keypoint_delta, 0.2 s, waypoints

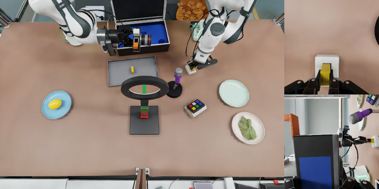R -24 621 550, 100 -2 -7, 2 100 0, 73. L 353 885 515, -1 100 0, -95 -1 -32, 19. Camera 943, -1 94 33, 100 1 0

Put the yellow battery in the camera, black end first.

R500500500501541500499459500 L500479500517500506483500494
